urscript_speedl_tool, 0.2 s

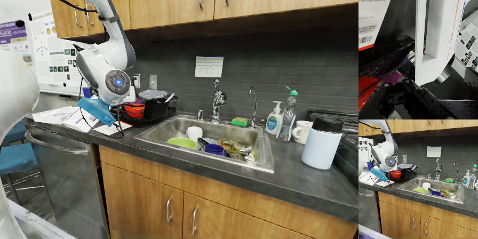R -347 142 720, -51 33 79, -70 -70 -15, 70. Camera 280, 1 29 96, 100 -2 0

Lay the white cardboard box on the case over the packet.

speedl(in_tool([0.030, -0.032, 0.130, 0.00, 0.00, 0.00]), a=5)
rq_move(53)
